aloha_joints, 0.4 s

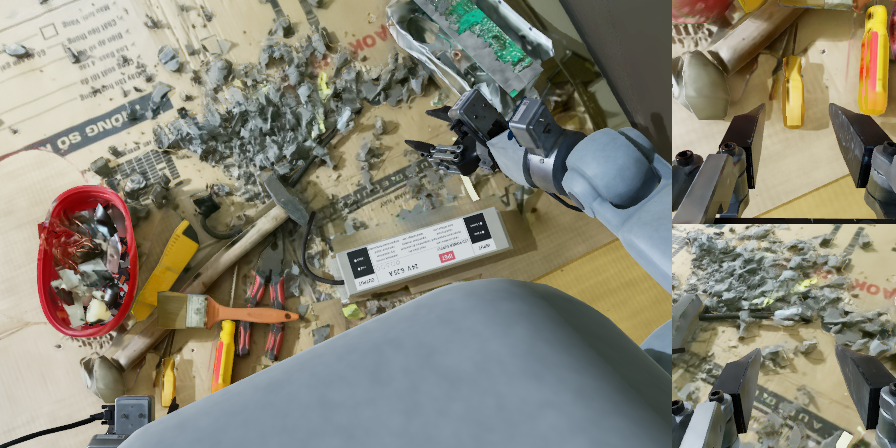R joints -84 49 23 92 23 -12 -22, 417 -285 133, 66 38 -64, 50 -87 0, 51. L joints 104 -63 -19 -109 -10 28 3, 239 183 76, 51 -23 -83, -41 -91 0, 41. Camera 82 1 1189, 24 -11 -96, -43 -90 0
[1.820, -1.107, -0.334, -1.901, -0.172, 0.487, 0.055, 0.41, -1.459, 0.856, 0.404, 1.603, 0.398, -0.206, -0.382, 0.50]

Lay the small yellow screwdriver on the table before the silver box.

[1.702, -1.148, -0.278, -1.752, -0.153, 0.451, 0.060, 0.39, -1.460, 0.856, 0.404, 1.603, 0.398, -0.206, -0.382, 0.49]
